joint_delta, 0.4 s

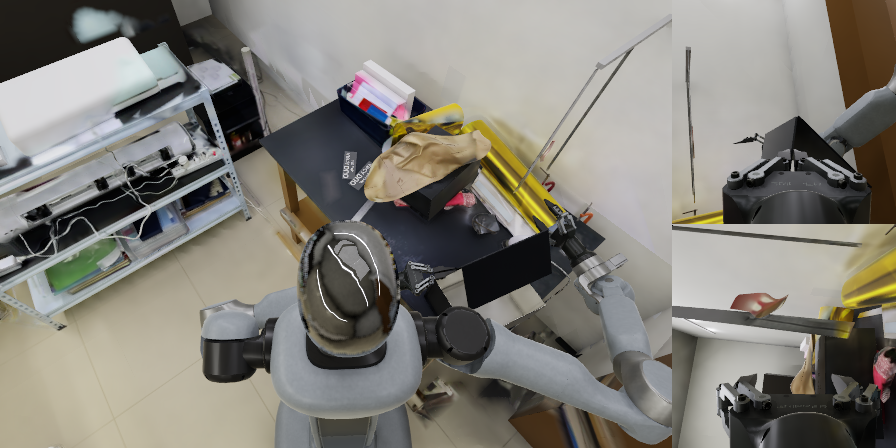R joints -152 22 88 83 145 -38 -45, 409 -596 277, 94 34 0, 4 -9 -100, 90. L joints 44 -68 43 -115 -22 -5 5, 217 -298 294, 8 -96 26, -98 -11 -14, 5. Camera -198 20 1214, 53 -2 -85, -4 -100 -1

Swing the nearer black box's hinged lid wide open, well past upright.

R500500500500500500500501 L512507472470432554476495
